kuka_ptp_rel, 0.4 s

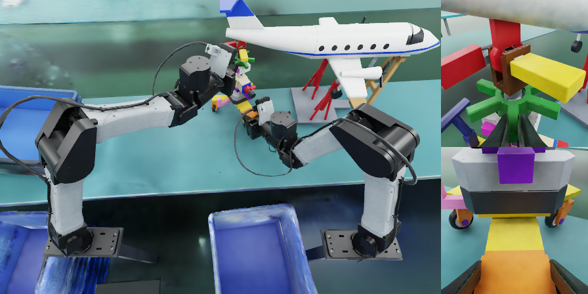R joints 38 121 48 57 9 3, 421 -99 61, 84 47 -27, 49 -87 0, 50. L joints -46 121 90 23 -10 0, 464 -34 237, 81 -57 -13, -58 -81 -2, 9. Camera -85 -3 714, 49 1 -87, 1 -100 -1

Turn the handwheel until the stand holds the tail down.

R: PTP_REL {A1 0.00, A2 0.00, A3 0.00, A4 -0.02, A5 -0.27, A6 -0.23}
R: GRIP(37.7)
L: PTP_REL {A1 -5.65, A2 5.73, A3 9.74, A4 -6.12, A5 -21.13, A6 -3.51}
L: GRIP(4.7)
